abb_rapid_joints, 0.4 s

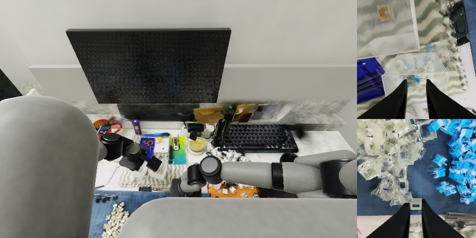R joints -24 23 -78 -92 -72 -14 -68, 297 39 18, 0 -1 -100, 4 100 -1, 13. L joints -17 58 -49 -105 -41 11 -61, 404 233 52, -1 0 -100, -91 41 1, 22. Torso joints 709. Base. Camera 63 62 715, 68 1 -74, 1 -100 0
T_ROB_R: MoveAbsJ [-24.2,23.2,-78.5,-92.4,-72.3,-13.8,-67.8], vmax, fine, tool0;
T_ROB_R: g_MoveTo 12.6;
T_ROB_L: MoveAbsJ [-17.0,57.7,-49.3,-104.9,-41.2,10.9,-61.3], vmax, fine, tool0;
T_ROB_L: g_MoveTo 21.9;
Set_torso [708.6];
Set_base [0.0,0.0,0.0];

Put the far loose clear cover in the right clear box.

T_ROB_R: MoveAbsJ [-24.9,23.7,-78.5,-94.1,-71.4,-13.8,-68.6], vmax, fine, tool0;
T_ROB_R: g_MoveTo 0.0;
T_ROB_L: MoveAbsJ [-18.5,61.0,-49.5,-109.9,-39.2,12.2,-61.6], vmax, fine, tool0;
T_ROB_L: g_MoveTo 23.7;
